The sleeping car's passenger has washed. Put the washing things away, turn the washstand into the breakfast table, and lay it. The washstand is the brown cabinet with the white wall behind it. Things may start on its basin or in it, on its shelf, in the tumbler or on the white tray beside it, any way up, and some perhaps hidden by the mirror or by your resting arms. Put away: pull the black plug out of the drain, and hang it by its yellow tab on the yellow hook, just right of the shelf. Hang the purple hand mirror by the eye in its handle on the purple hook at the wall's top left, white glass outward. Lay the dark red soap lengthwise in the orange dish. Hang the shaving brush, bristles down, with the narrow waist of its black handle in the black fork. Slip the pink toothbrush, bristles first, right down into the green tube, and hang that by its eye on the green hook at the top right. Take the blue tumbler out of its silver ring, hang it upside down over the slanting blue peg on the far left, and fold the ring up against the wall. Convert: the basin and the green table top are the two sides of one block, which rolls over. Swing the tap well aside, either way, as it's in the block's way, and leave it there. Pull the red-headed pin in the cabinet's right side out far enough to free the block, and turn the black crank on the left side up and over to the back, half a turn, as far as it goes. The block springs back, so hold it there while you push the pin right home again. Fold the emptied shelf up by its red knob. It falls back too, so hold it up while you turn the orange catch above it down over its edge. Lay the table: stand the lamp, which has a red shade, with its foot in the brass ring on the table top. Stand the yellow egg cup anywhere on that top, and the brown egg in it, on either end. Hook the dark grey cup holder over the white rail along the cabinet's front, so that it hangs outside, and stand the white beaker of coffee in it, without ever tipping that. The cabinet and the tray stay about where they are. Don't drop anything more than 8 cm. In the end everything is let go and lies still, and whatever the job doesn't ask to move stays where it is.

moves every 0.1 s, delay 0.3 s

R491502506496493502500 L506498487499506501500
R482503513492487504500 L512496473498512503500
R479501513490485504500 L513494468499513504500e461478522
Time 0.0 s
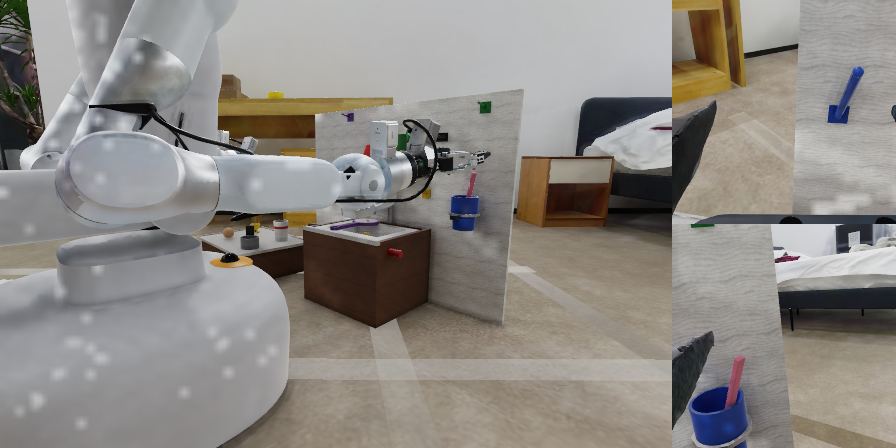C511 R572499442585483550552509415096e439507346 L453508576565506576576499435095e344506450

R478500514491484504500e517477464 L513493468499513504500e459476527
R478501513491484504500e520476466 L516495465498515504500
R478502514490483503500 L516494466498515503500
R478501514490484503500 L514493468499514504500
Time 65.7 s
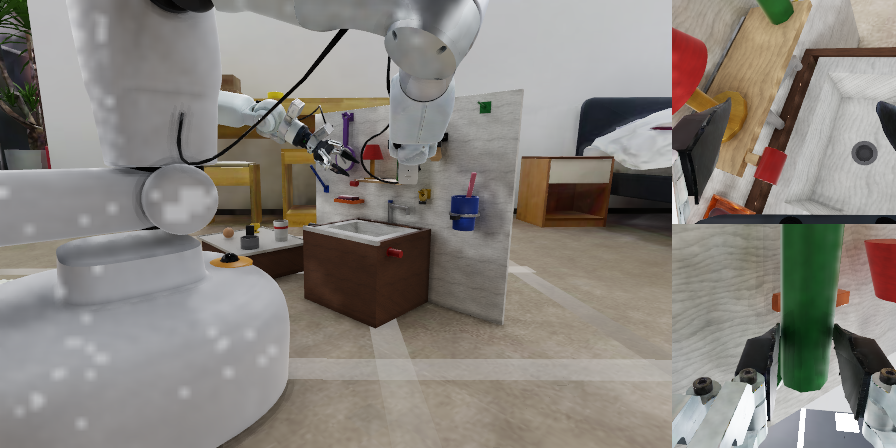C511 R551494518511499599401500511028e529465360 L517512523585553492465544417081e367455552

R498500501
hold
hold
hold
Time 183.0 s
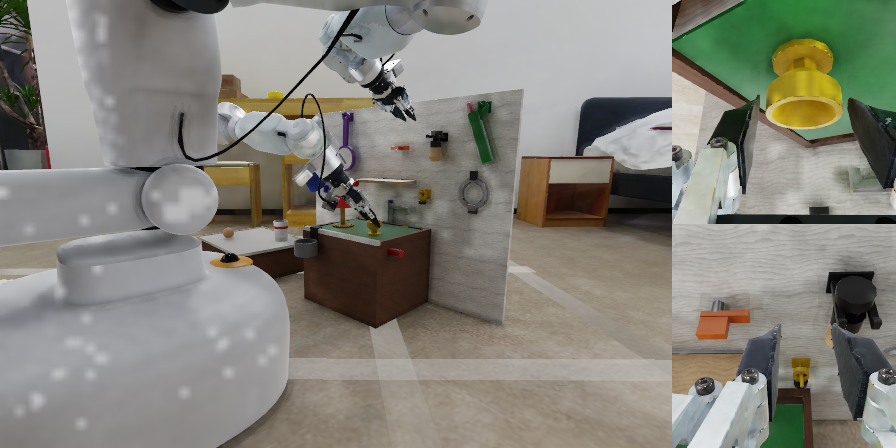C511 R550480506562550560569500428029e539450377 L528549498562577516475500597053e412478542

R486514521500500500505 L481473500495499496500
R487513517 L486479500496499497500
R486514518500500500506 L492486502492498494500
R486515522500500500505 L494488509486495491500
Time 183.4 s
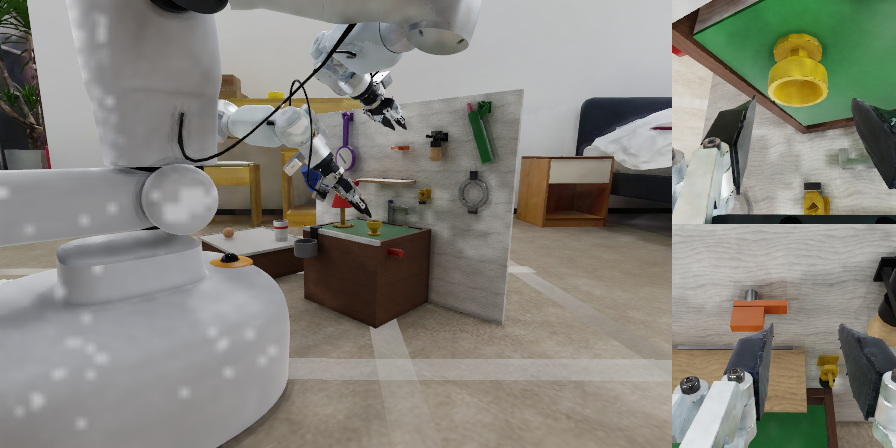C511 R545485514562550560570500428038e539453387 L521540497564575514474504596054e406476545

R486513517e499502522 L491488517485493490496
R495505507 L492486515485494489500
L492487514485494489494
L493488515485494489500e457498498
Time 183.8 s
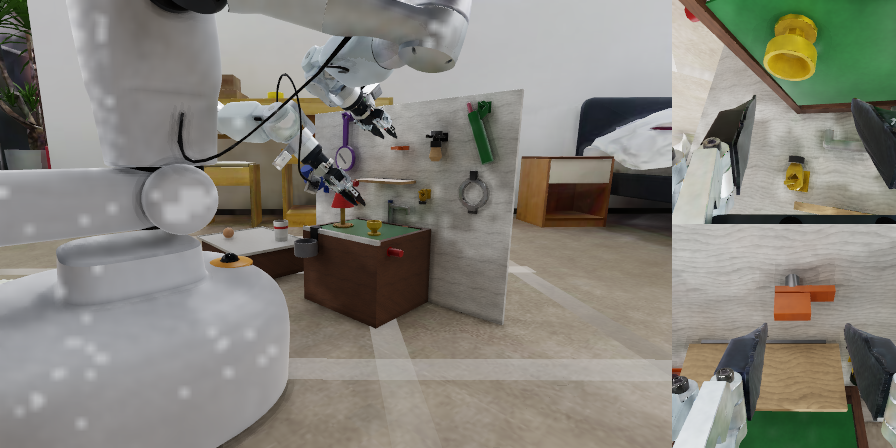C511 R540490520562550561570500428043e538456395 L519535499571570507471520593054e394474548

L492488514484494490500e460497496
Re502492503 L492488516484494490500
Re502490503 L493487516485494489500
L492490517485494490500
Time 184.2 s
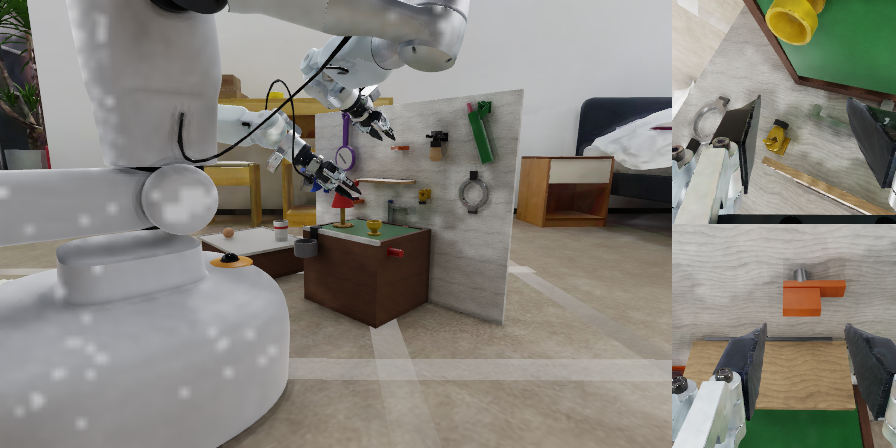C511 R540490521562550560570500429043e538455396 L516530504581558498469546583049e377472548

L492490517485494491494
L493490519485493490494
L492491519485493490493
Re502489502 L491494519485494490500
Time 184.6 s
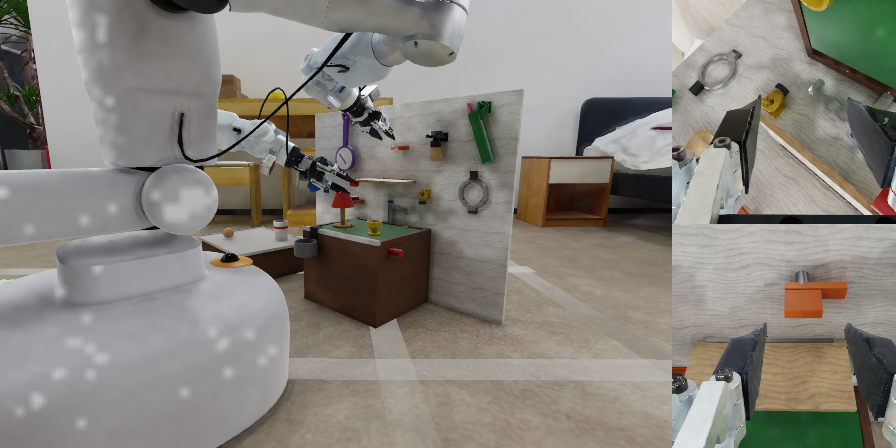C511 R540490521562550561570500429043e539453397 L513524510591542493473571565047e363470546

Re503488502 L492495521486494490500
R501498499 L491499523485493491500
L491502525485493490500
L491505526485494490500e490511490
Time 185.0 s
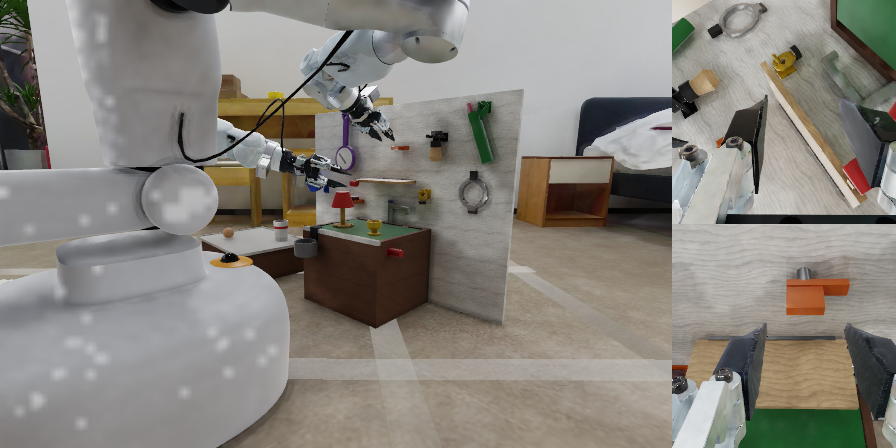C511 R539490521561550561570500429043e539452397 L511520515596526493480586547041e356468544

L491509526486494491494
Re502489502 L492509524489495493494
Re502488503 L494509519491496494495
L497505512495498497500
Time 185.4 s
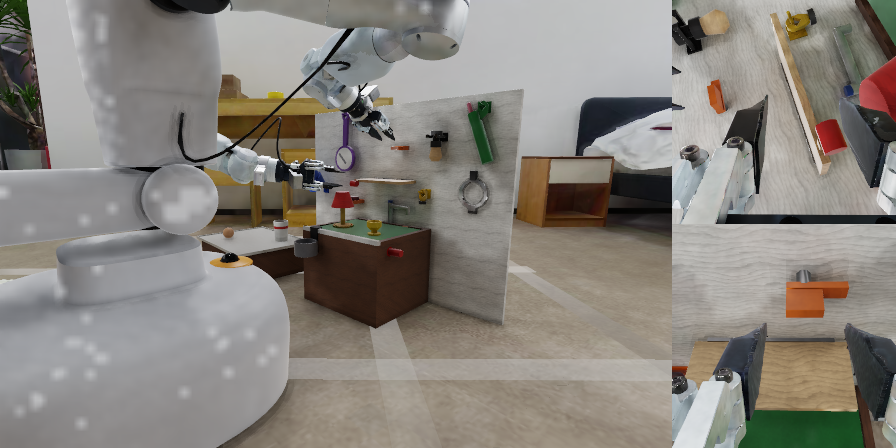C511 R539490521562550561570500429043e539450397 L507519525600508498493597523039e352471541

L497505509496498498500
L497502510495498497500
L497505509495498497500
Re502489503 L498503509496498497500
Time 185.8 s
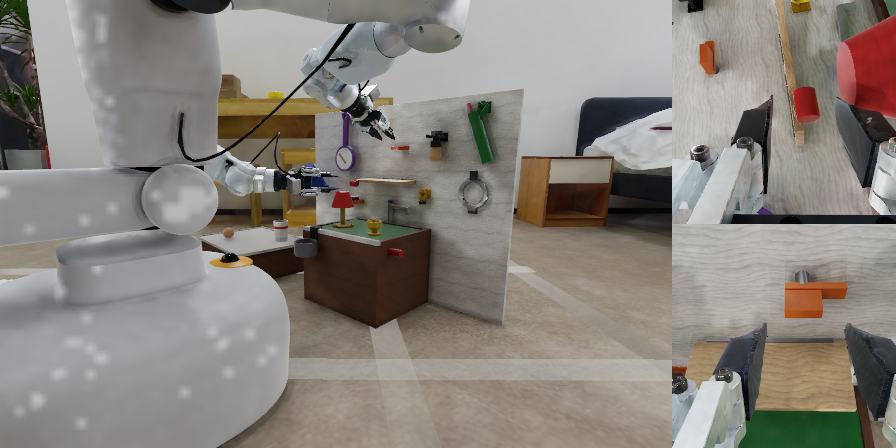C511 R539490521562550561570500429043e540448398 L505521531600502501498599514034e352474539

Re502487503 L498503508496498498500
L498503508496499498500
L498503507496499497500
L498502506498498498500
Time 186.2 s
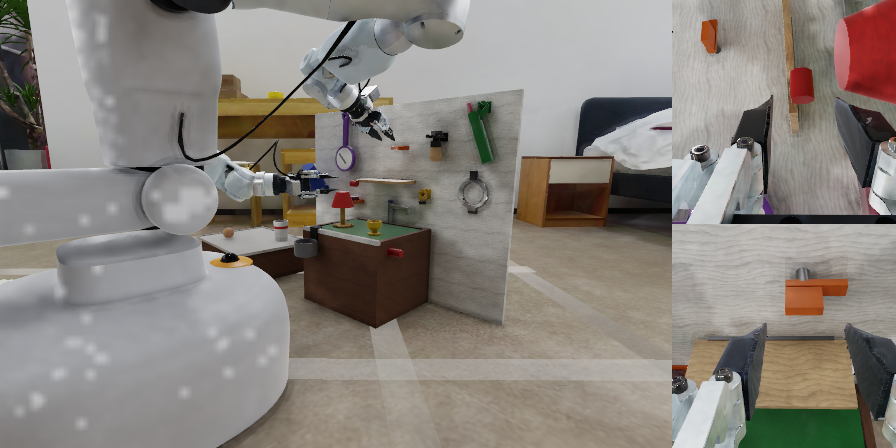C511 R539490521562550561570500429043e540446398 L504523534600498504502600507034e352476538

L499502503
Re501492503
Re501493503
hold
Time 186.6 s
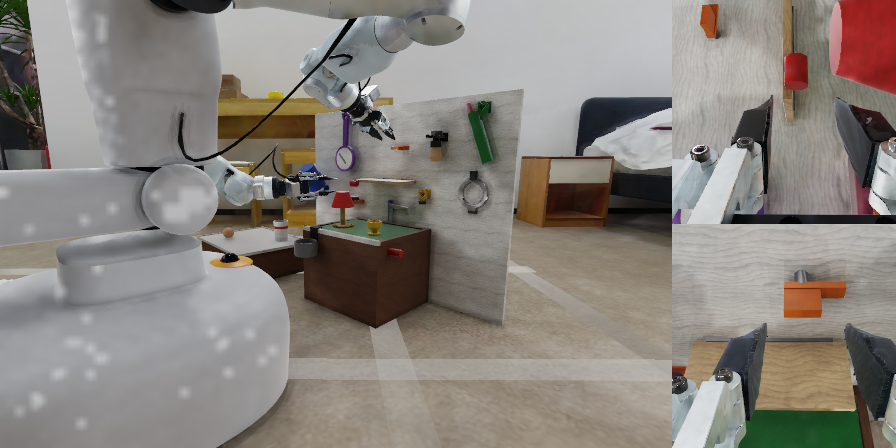C511 R539490521562550560570500429043e540445398 L503524535600496505504600504034e352477537

hold
hold
hold
hold
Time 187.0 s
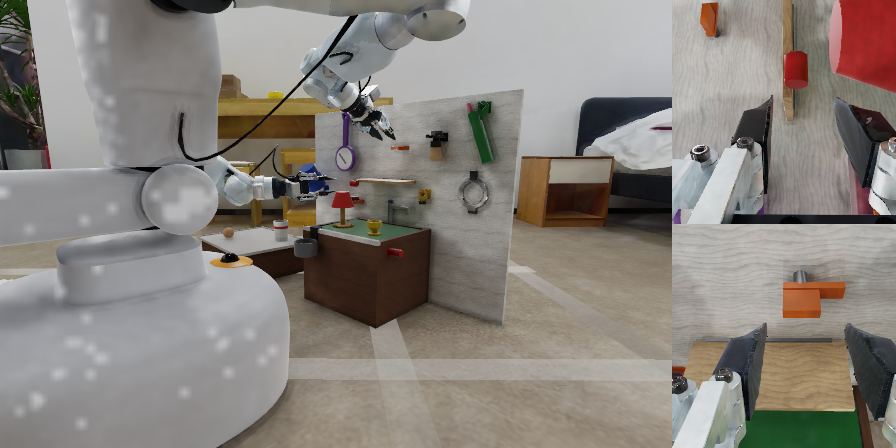C511 R539490521562550561570500429043e540444398 L503524536600495506504600504034e353478537

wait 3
R505505505 L509499500
R511509510 L517499501
R514511511 L520497501
R513510509 L517498502
R510508507 L513498502
R507505503 L507499502
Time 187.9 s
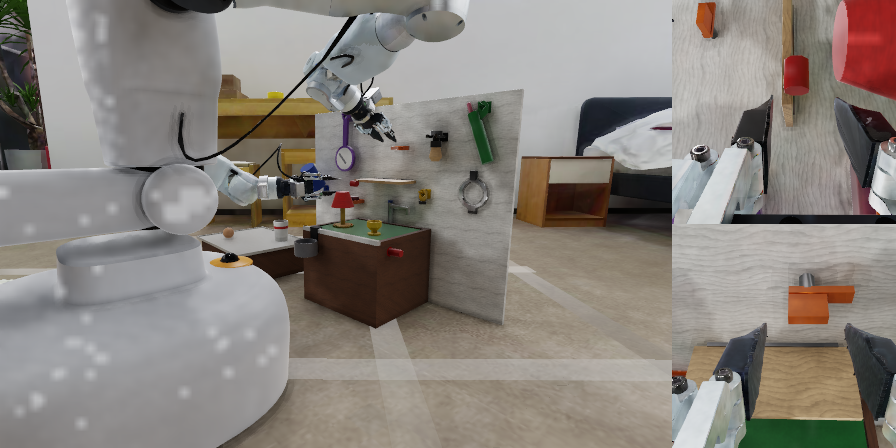C511 R541492524561550561570501429043e540444399 L508524536600495506504600503034e354480537

R505505502 L506499501
R505505504 L507499500
R506505504e500496505 L509498500
R506505504e500495505 L508499501
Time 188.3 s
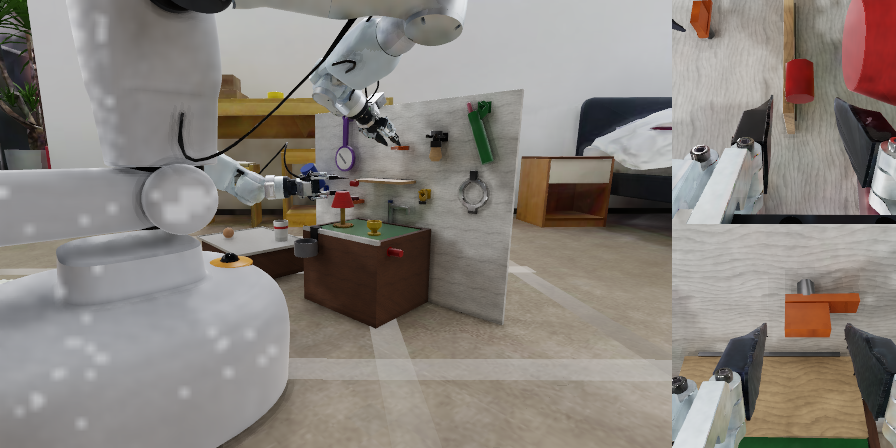C511 R544494526561550561570501429043e540444401 L512524536600495506504600503034e358482537

R507504504 L508499501
R506503503 L507499501
R504501501500501500495 L504499501500501500495
R502501500500501500495 L501499500500501500495
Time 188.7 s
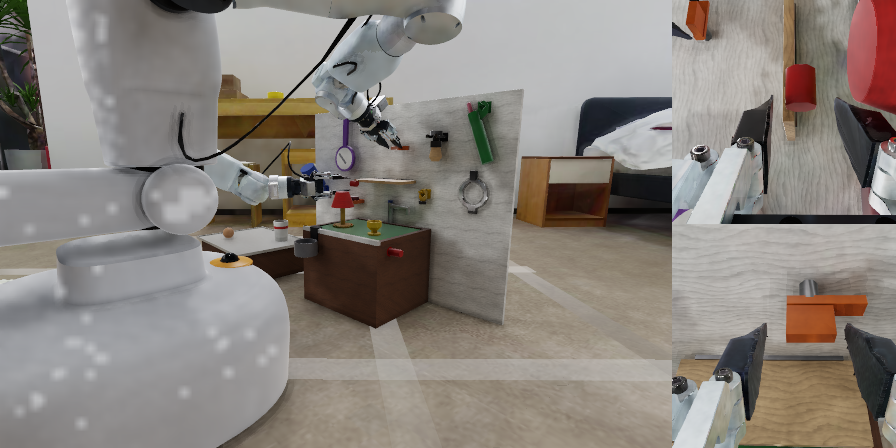C511 R546496528561550561570500429043e540444402 L515523536600495506504600503034e360483537

R502501500500501500494 L500499501500500500494
R502501499500500500494 L500499501500500500494
R502501499500500500494 L500499501501500500494
R502501499500501500494 L500499501501500500494
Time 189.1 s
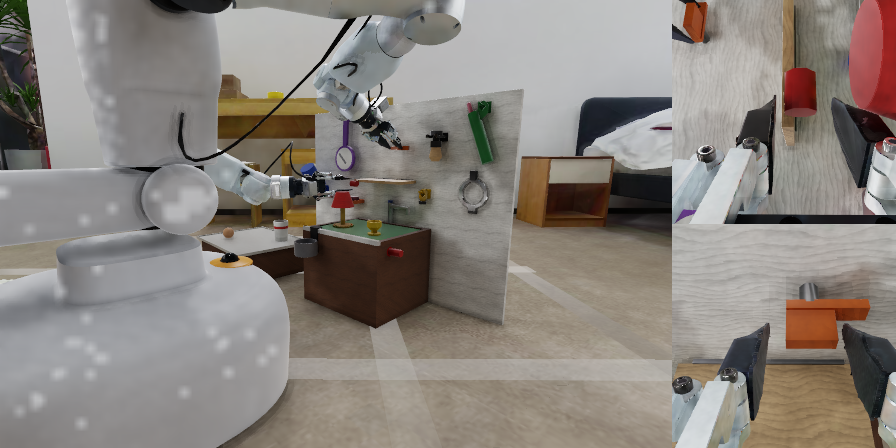C511 R547496529562550561570501429039e540444403 L516523536600495505504600503030e361484537

R501500499500500499494 L500499500500500500494
R500500500500500499494 L500500500500500500494
R499500500500500500494 L500500500500500500494
R500500500500500500494 L500500500500500500494
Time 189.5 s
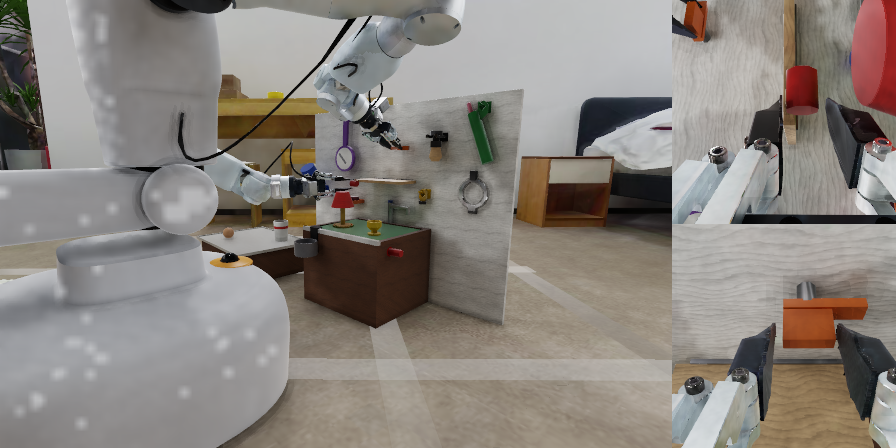C511 R547497528562550560570500428032e540444403 L516523537600495505504600503023e361484537

L500500500500500500494
L500501500500500500494
L500501500500500500495
R499500500500500500507 L500501500500500500507
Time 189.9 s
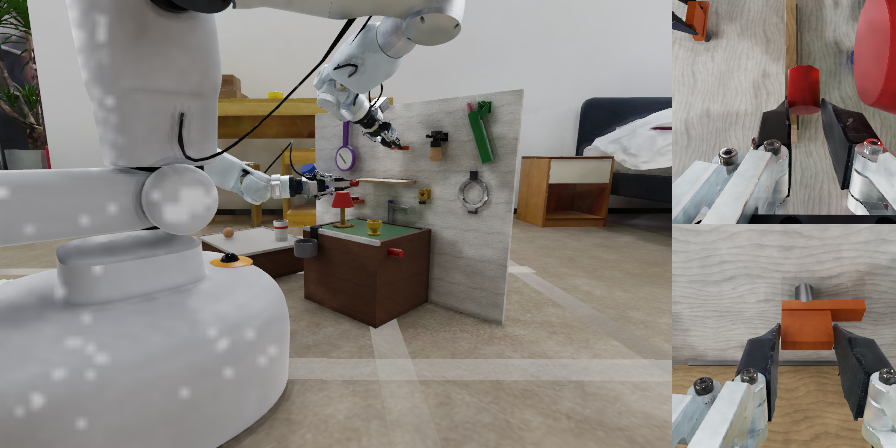C511 R547497528562550560570500428028e540444403 L516523537600495505505600503018e361484537

hold
hold
hold
hold
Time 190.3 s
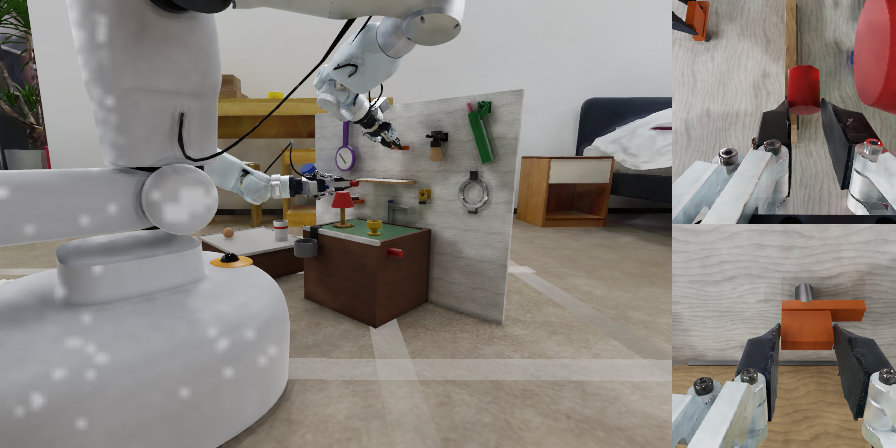C511 R547497528562550560570500428028e540444403 L516523537600495505505600504018e360483537

L500492500497500504500
L500483500494500507500
L501475500493500507500
L502472501492500506500
L504471503492500507500
L505470505493500507500
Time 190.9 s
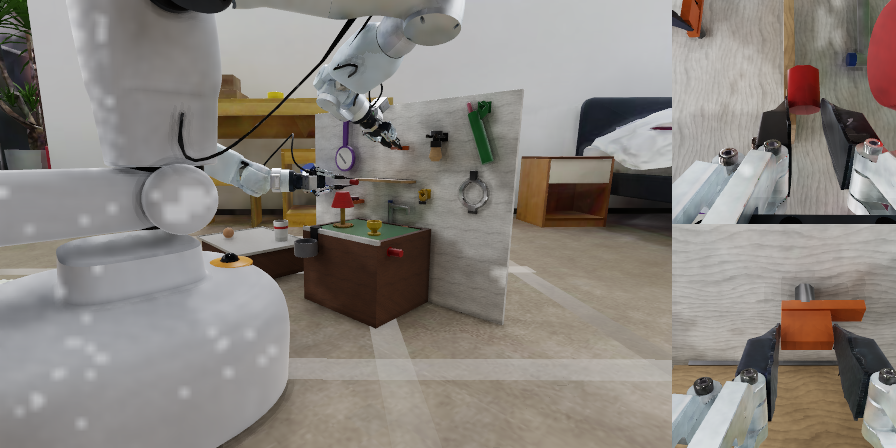C511 R547497528562550560570500428028e540444403 L516521537600503505497600497018e359480539

L507469506493500506500
L509471508493500507500
L510474509493500507500
L511475510493500507500
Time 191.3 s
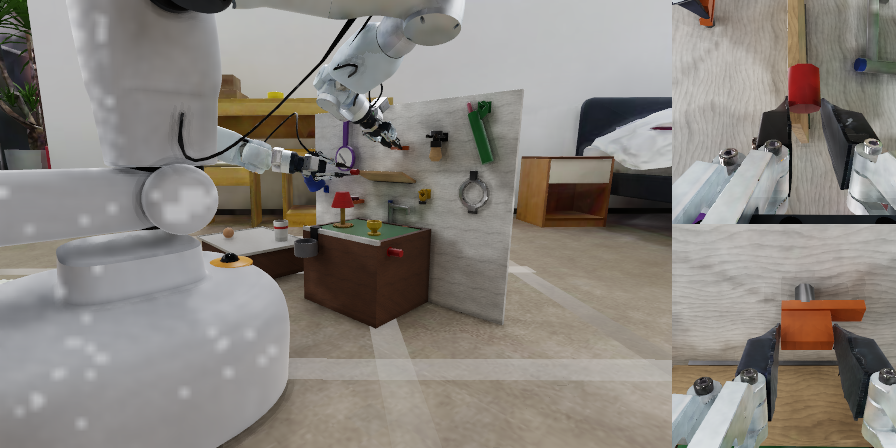C511 R547497528562550560570500428028e540444403 L517512538598518504483597483018e357472542

L511479511492500508500
L512480512492500508500
L514482513493500507500
L515484514493499507500e520504505
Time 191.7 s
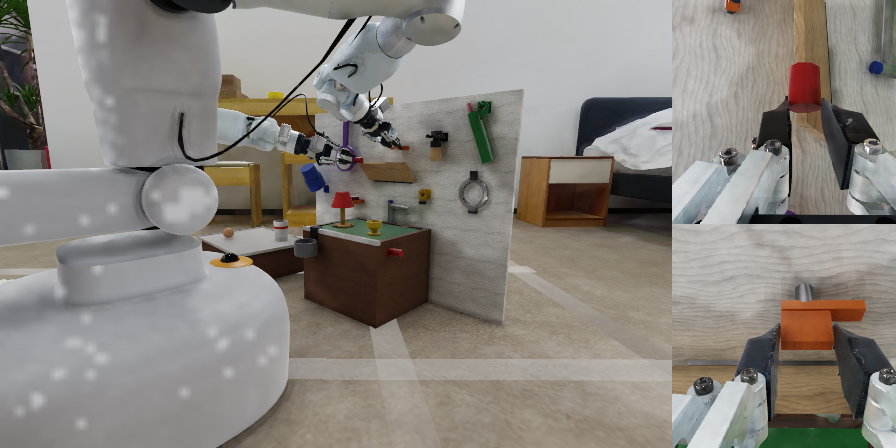C511 R547497528562550560570500428028e540444403 L521504542595531501471591471018e360469545

L514487514493499507500e521505504
L512490512494500506500
L510492510495500504500
L506495506497500502500
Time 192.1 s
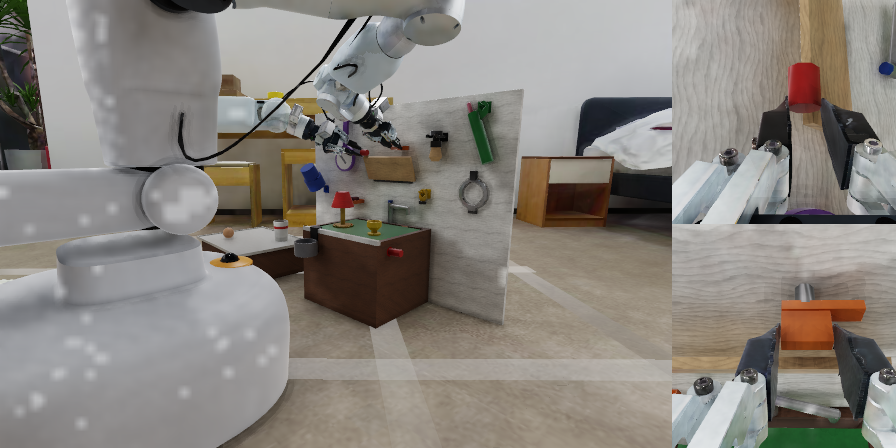C511 R547497528562550560570500428028e540444403 L526499547591542497460583461018e366469547

L505496505498500502500
L505496505498500502500
L506496506498499502500
L506496506497499502500
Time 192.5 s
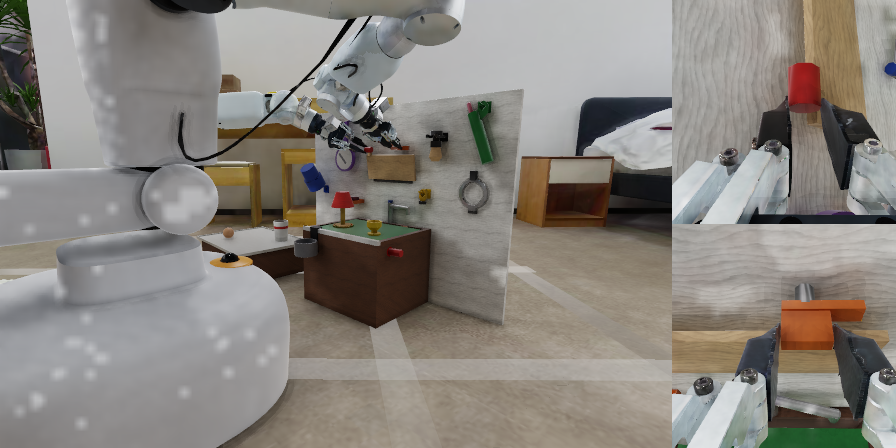C511 R547497528562550560570500428028e540444403 L529498549589546494456579457018e371469549

L506496506497500502500
L505496506498500502500
L503497504
L501497502
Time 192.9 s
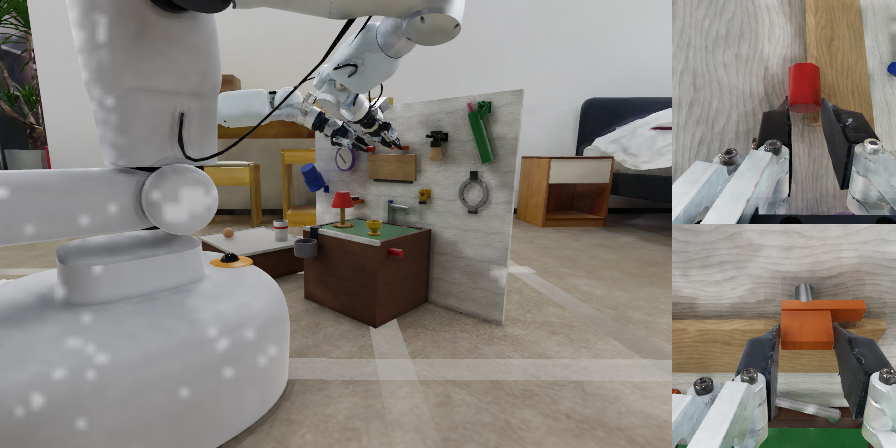C511 R547497528562550560570500428028e540444403 L531497551587549493454576454018e375469549

L501497501
L501497501
L501497501
L501497501
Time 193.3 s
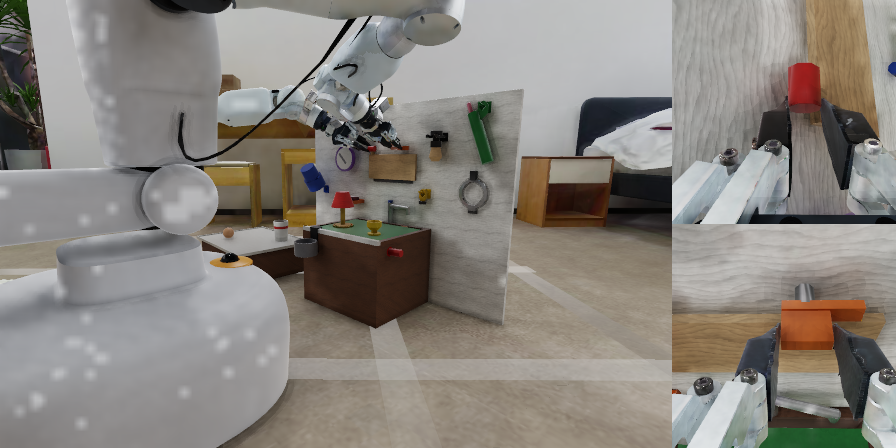C511 R547497528562550560570500428028e540445401 L531497552586550492452574453018e377469550

L501497501
L500497501
R499500501506500506500 L500497501
R499500501511500512500 L501497501
R499500500514499514500 L501498501
R500500500514499514500 L501498501
R500500499514500514500 L501498500
R500500499514500513500 L501498500
R499500499514500513500e494522474 L501498501
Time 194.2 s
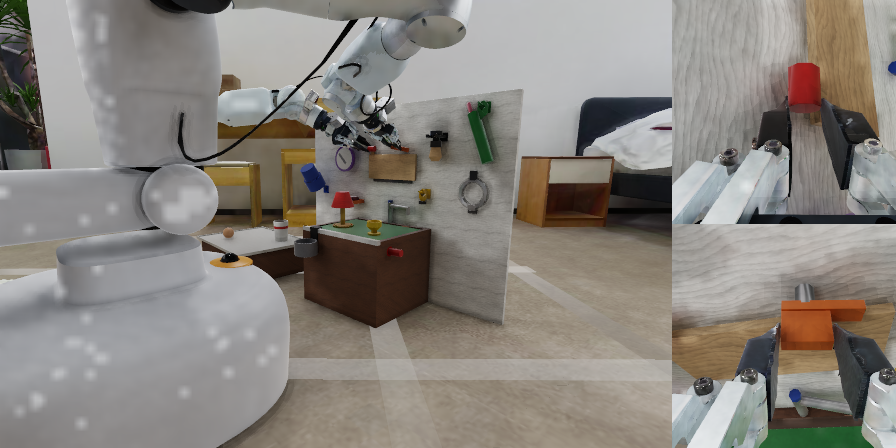C511 R547496529553549569567525431028e540449393 L531497552586550492452574453018e377469550

R499500500514500514500e493523475 L501498501
R499500500515500514500 L500498501
R499500500514499514500 L500498501
R499500500514499514500 L501498501
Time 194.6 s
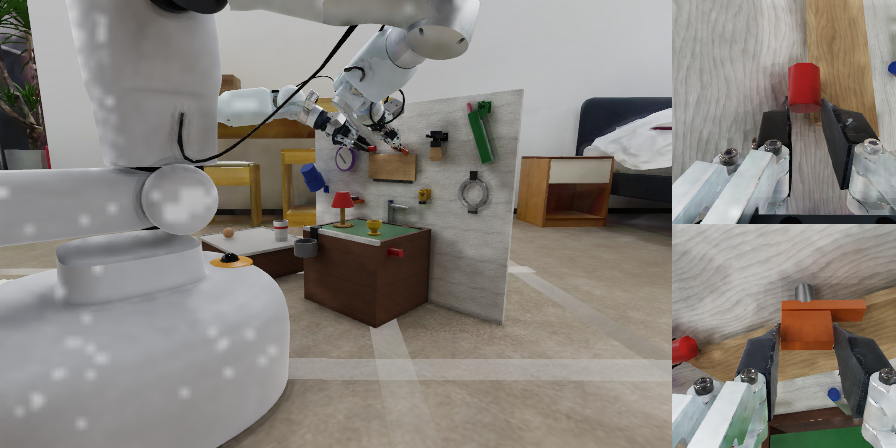C511 R547496529545544577561548437028e538454384 L531497552586550492452574453018e377469550

R500500500514500513500 L501498501
R499500500514500513500 L500498501
R499500500514500513500 L500498501
R499500500514499513500 L500498501
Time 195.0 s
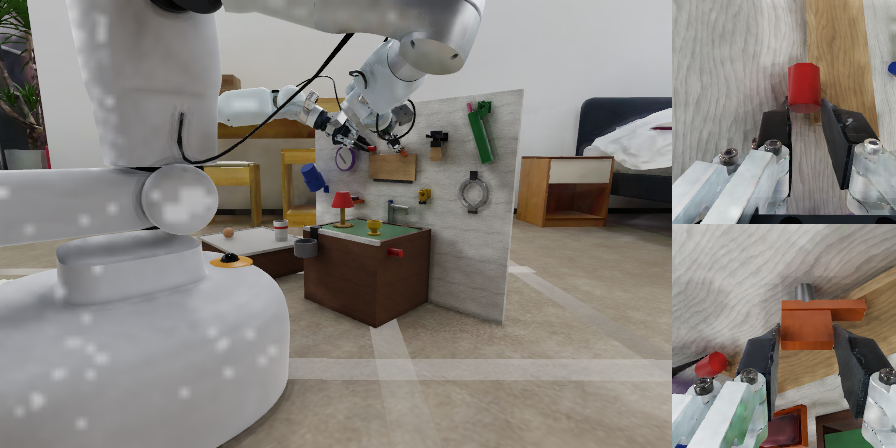C511 R547496529537535586548571450028e535461376 L531497552586550492452574453018e377469550

R499500500514499513500e487523488 L500498501
R500500500514500513500e486524490 L500498501
R500500500514500514500
R499500500514499514500
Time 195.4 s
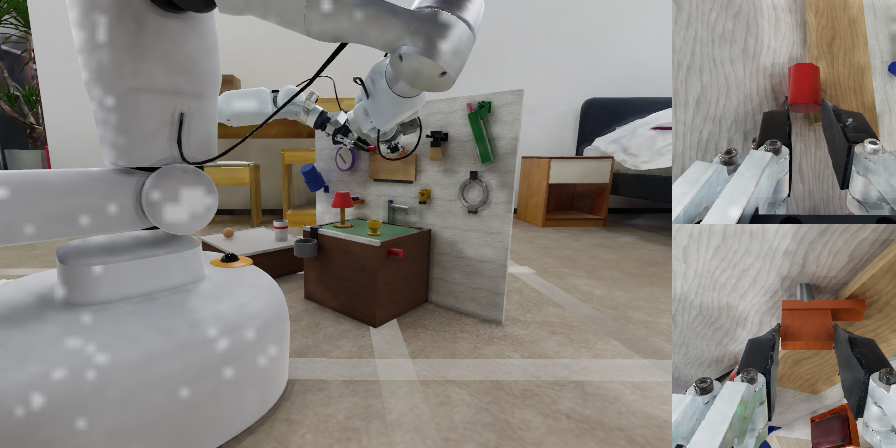C511 R547496529531522593531590468028e531469371 L531497552586550492452574453018e377469550

R500500500514500513500
R500500500514500513500
R499500500514500513500
R500500500508500508500
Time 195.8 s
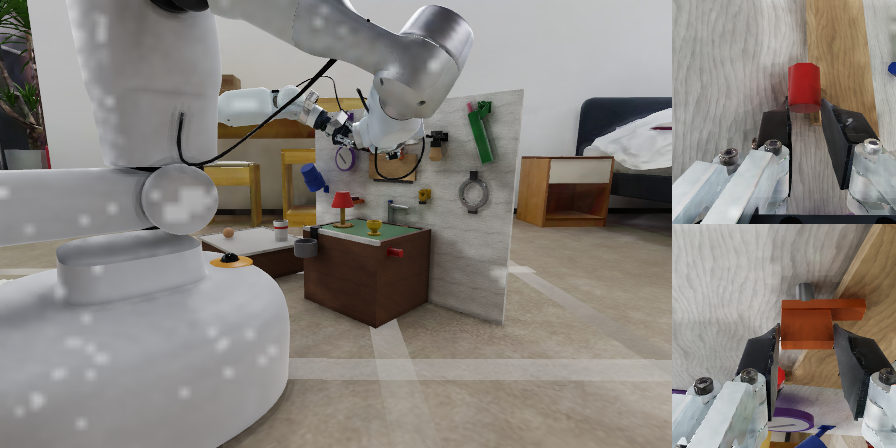C511 R547496529528509596512599488028e526477368 L531497552586550492452574453018e377469550

R500500500502499502500e494509499
Re496505499
hold
hold
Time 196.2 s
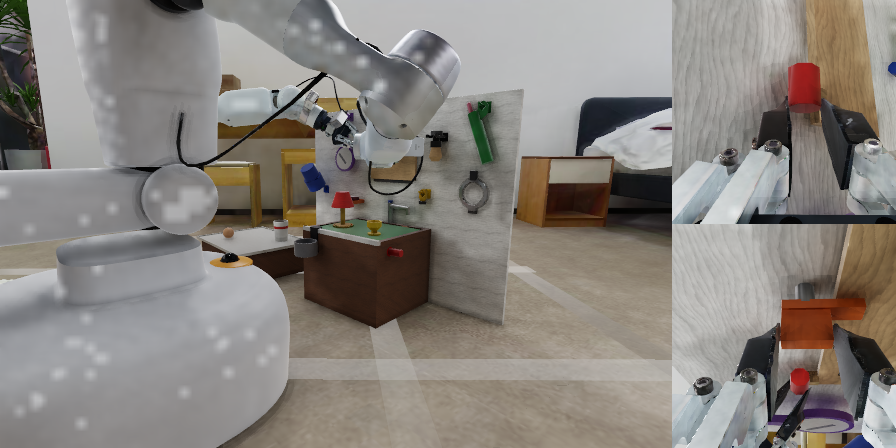C511 R547495529527500596500600500028e523482368 L531497552586550492452574453018e377469550

hold
hold
hold
R500500500500500500514 L500499501500500500514
R500500500500500500514 L500499501500500500510
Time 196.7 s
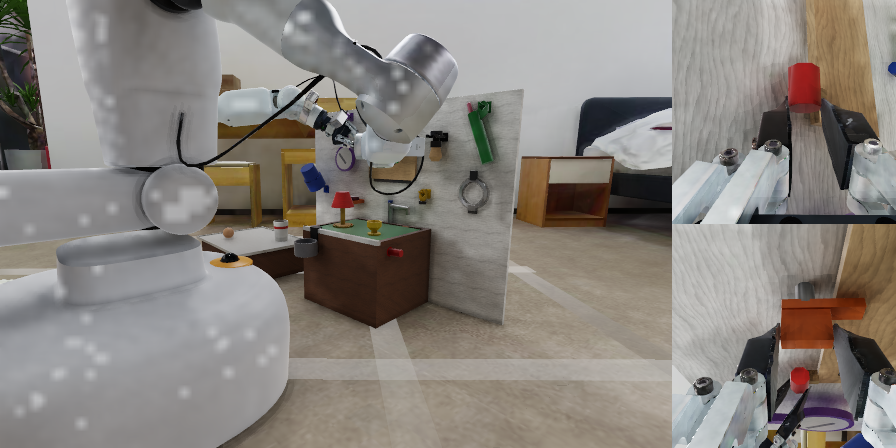C511 R547495529527500596500600500028e522483368 L531497552586550492452574453018e377469550

R500500500500501500511 L500500500500500500506
hold
hold
hold
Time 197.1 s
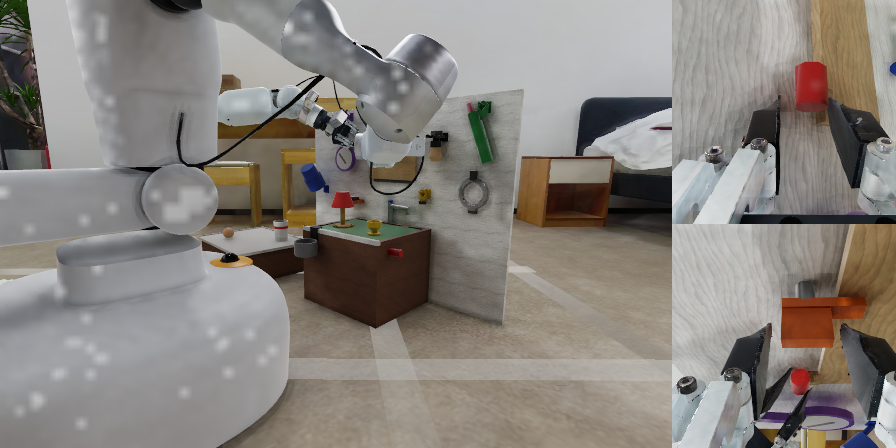C511 R547495529526500596500600500039e522483368 L531496552586550492452574453026e377469550

hold
R497500488 L488495501
R494500476 L476488503
R493501468 L467492504501500502500
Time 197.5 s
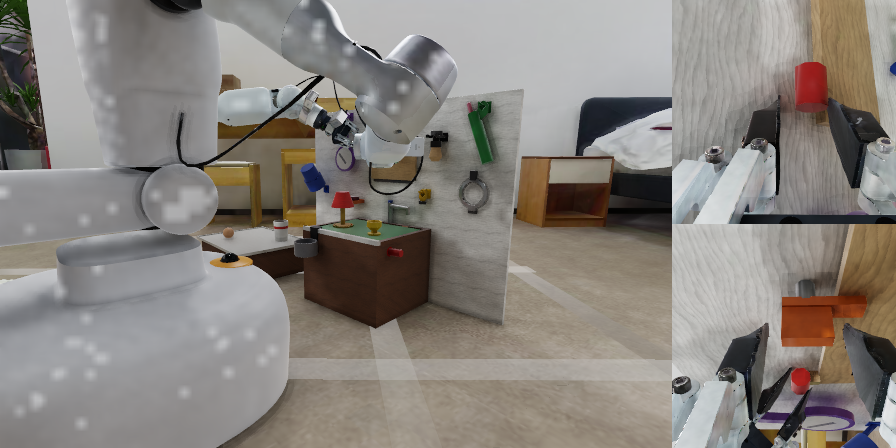C511 R547495529527500596500600500041e522483367 L531496552586550492452575453026e376468550

R494501468 L464507497502501505500
R496501480 L464518496503502506500
R500501492 L465522497503502507500
R501499498 L466527499504501507505
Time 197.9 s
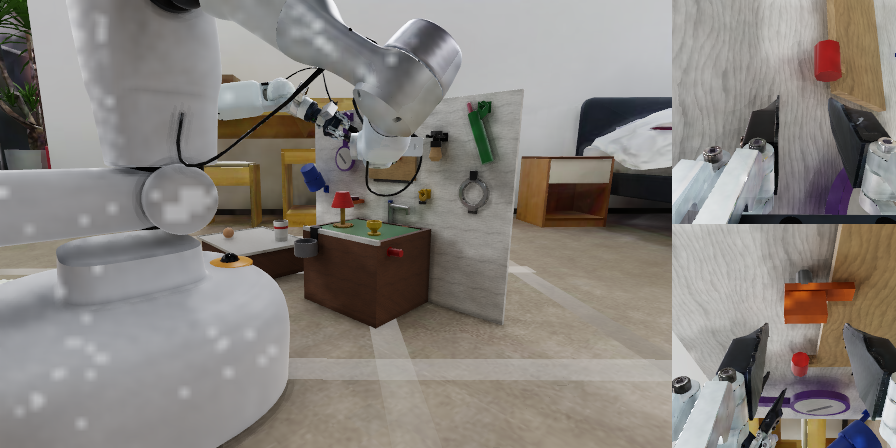C511 R544495520527500596500600500041e521481360 L522489556587549495455576454027e368464550

R502499499e496504498 L466528499504502507505
R502500499e496504498 L466530498504502508505
L466530500504501508500
L466530499504501508500
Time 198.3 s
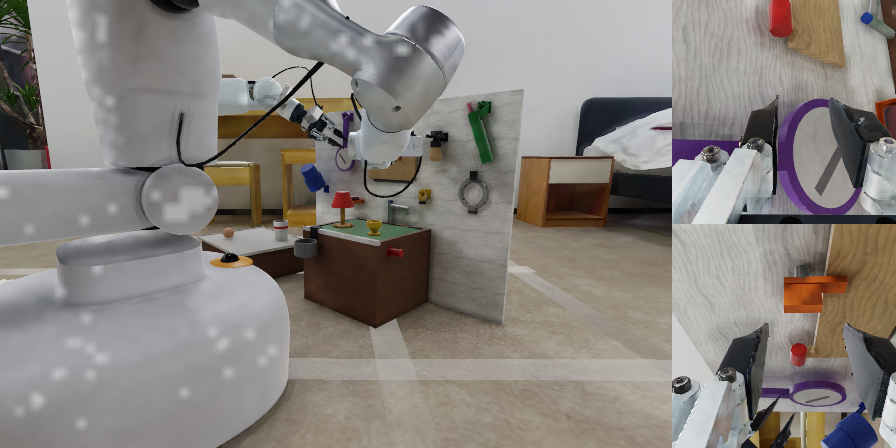C511 R544495517527500596500600500041e520479357 L508494558584554499450577460031e355457548

L465530499504501508500
L465529499504502508500
L465530499503502508500
L465530500503501507506
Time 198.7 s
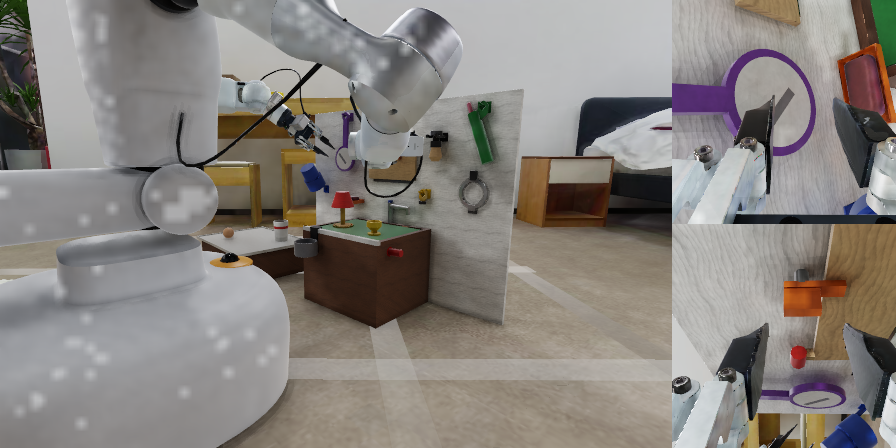C511 R544495516527500596500600500041e519480356 L497500561580560503445576466033e347451546

L465530500504501508506
L464531500504501508507
L465529500504501507500
L464531501503500508500
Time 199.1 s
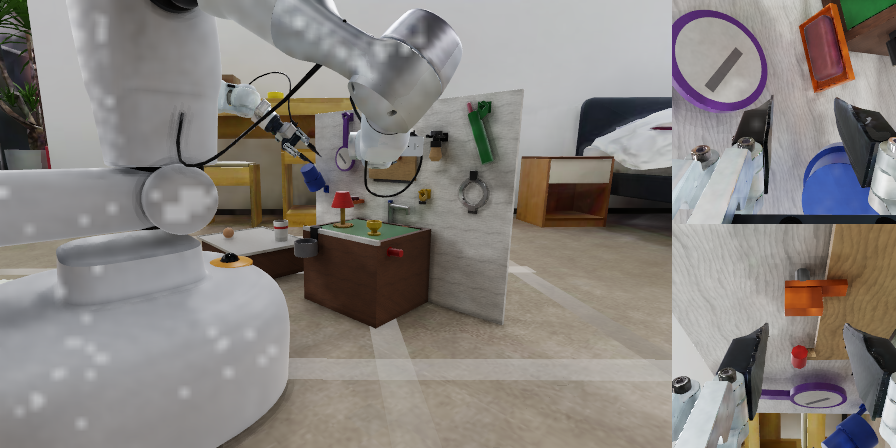C511 R544495517527500596500600500041e519480356 L485507565576564508440575472035e340443543

L465530501503500508500
L465531502504501508500
L464531502504501509500
L464531503503500509505
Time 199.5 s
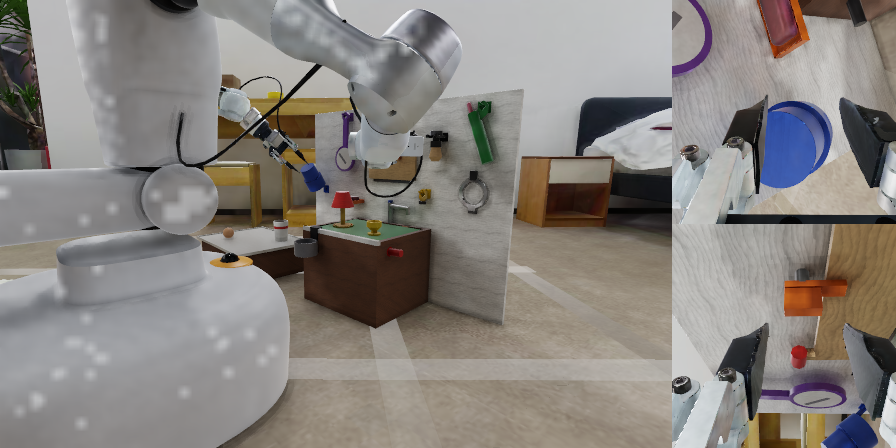C511 R544495517527500596500600500041e519480356 L472514569571569515434573479040e334435539

L465530504504500508506
L464530505504500508506
L464531504503500508500
L464530506504500508500
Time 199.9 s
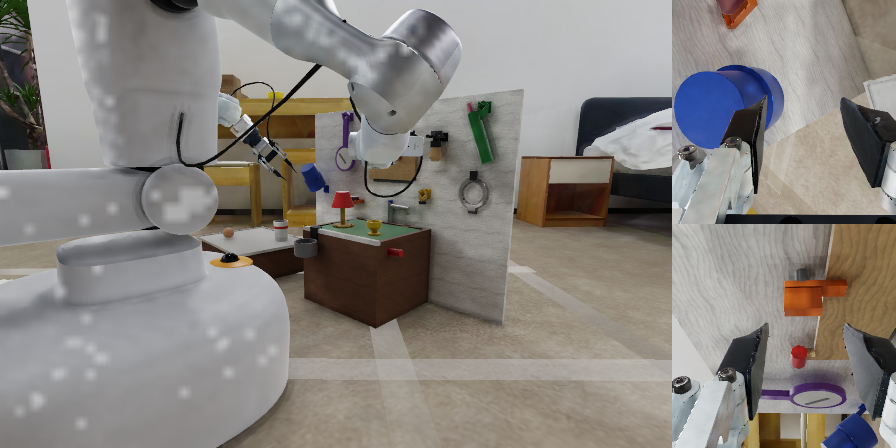C511 R544495517527500596500600500041e519480356 L462521572567572520429569485043e332430537

L464531508504500509500
L464531508504499509500
L464530508504499508500e503489501
L463531508504499508506e504490502
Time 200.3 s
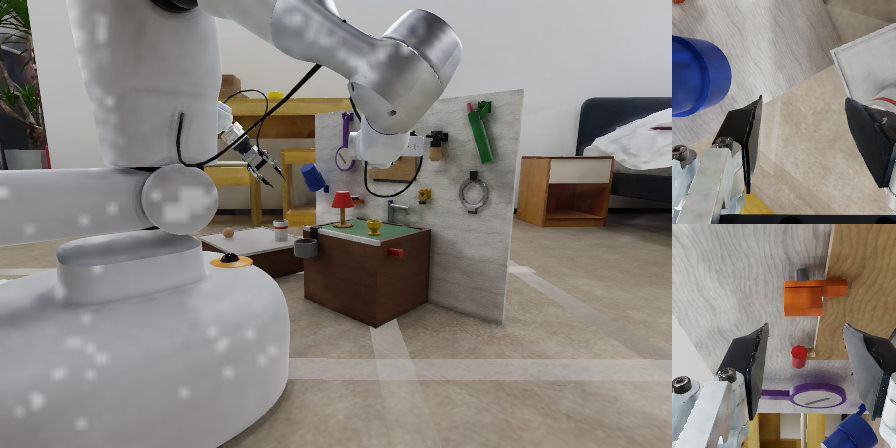C511 R544495517527500596500600500041e519480356 L449529577561575526424564492047e330424535

L463529510505499508506
L464529509504500508506
L462530508504499509500
L462530510505499509500
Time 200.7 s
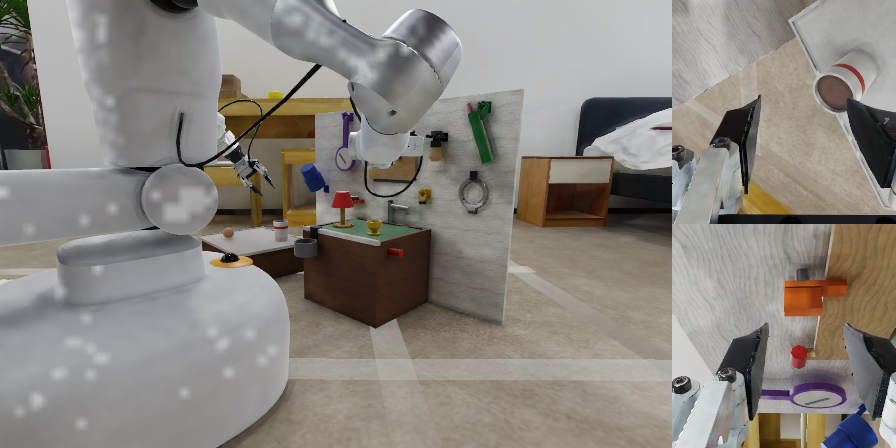C511 R544495517527500596500600500041e519480356 L440536582556576533420560497050e331421535

L462530508504499508500
L462530508504499508505
L462530508504499508505
L462530507504499508505
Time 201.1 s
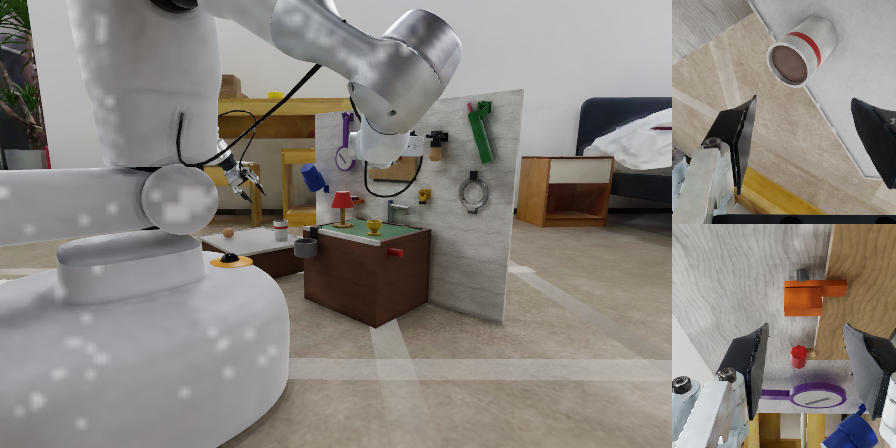C511 R544495517527500596500600500041e519480356 L429543588550577540415553503054e331421535

L462530508504499508500
L462530507504499508500
L461529508504499509500
L461529507504499509500
